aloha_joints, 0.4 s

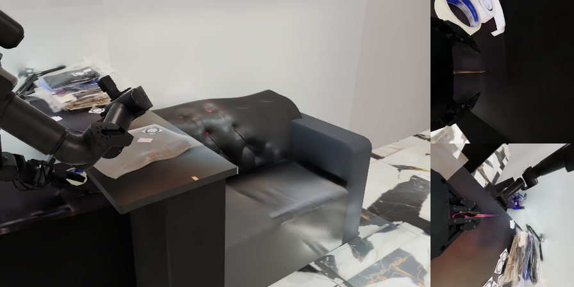R joints -53 -14 60 -88 -14 22 78, 329 170 360, -48 67 -56, 81 58 0, 14. L joints 29 18 0 -80 16 -16 -6, 318 328 42, 87 -6 -50, -7 -100 0, 103. Camera 52 -1306 944, 43 80 -41, 88 -48 0
[0.512, 0.314, 0.001, -1.396, 0.283, -0.275, -0.103, 1.00, -0.928, -0.242, 1.055, -1.541, -0.248, 0.375, 1.356, 0.13]

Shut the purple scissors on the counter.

[0.512, 0.314, 0.001, -1.396, 0.283, -0.275, -0.103, 1.00, -0.942, -0.250, 1.083, -1.519, -0.282, 0.346, 1.337, 0.30]
